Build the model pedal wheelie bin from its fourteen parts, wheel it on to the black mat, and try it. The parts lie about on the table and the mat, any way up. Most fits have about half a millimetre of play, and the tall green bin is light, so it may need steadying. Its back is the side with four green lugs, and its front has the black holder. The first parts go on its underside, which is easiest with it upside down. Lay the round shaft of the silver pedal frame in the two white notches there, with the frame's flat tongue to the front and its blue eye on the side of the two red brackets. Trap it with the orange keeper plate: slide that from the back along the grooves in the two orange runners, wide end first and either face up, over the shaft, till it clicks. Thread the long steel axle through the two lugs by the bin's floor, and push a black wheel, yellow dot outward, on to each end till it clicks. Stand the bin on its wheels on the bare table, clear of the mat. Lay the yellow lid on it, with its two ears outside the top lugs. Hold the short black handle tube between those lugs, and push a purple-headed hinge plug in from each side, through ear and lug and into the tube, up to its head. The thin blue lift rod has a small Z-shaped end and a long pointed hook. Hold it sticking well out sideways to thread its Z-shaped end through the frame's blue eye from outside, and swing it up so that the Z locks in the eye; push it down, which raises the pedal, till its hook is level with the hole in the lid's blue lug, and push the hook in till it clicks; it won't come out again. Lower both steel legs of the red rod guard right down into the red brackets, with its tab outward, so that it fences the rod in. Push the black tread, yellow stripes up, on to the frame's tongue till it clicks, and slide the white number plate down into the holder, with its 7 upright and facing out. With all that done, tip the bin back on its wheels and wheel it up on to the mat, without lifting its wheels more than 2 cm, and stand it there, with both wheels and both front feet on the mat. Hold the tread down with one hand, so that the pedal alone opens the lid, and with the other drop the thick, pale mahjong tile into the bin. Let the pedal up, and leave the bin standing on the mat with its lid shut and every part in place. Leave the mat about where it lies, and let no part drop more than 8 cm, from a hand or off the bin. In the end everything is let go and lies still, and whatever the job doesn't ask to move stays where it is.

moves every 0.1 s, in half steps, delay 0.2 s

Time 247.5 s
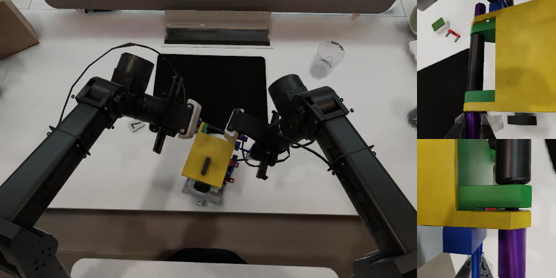C569 R523656297461592491535524591008 L495646314576565501471536411012

R492498502496500495492
R493498501497500496492
R496500500
hold
R498500499500500504493 L501502498
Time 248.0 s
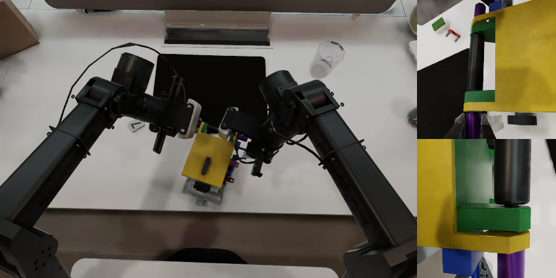C569 R522655297465593490536523591008 L495646314576565501471536411012

R502502496501500507493 L499500497
R505502496502500510492
R507502495502500510492
R506502497501500507492
hold
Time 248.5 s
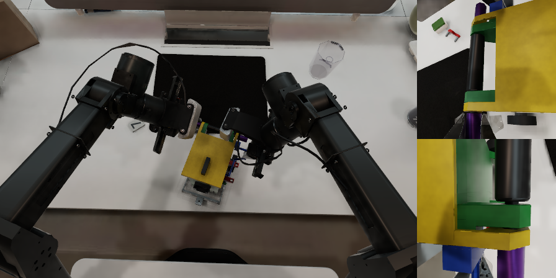C569 R522655297461592491535523591008 L495646314576565501471536411012

hold
hold
hold
R500500500499492502492
R499500502501484503492
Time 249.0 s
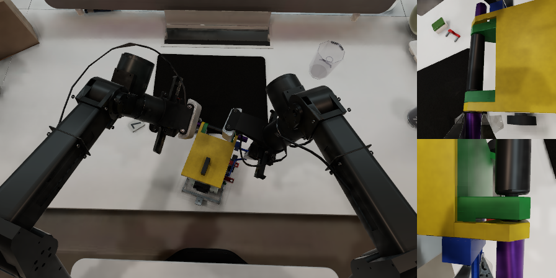C569 R522656297460591492534524591008 L495646314576565501471536411012

R499500502502486501493
R500500500500492500493
hold
hold
hold
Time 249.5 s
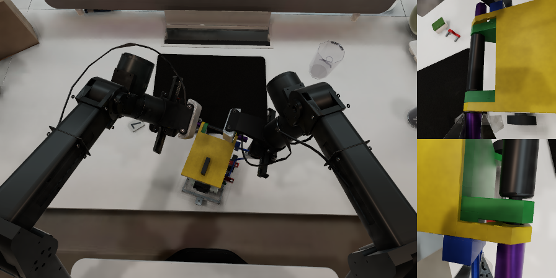C569 R523656297459591489528524593008 L495646314576565501471536411012

hold
R500500500500500500514
R500500500500500500509
R500500500500500500506
R496492500
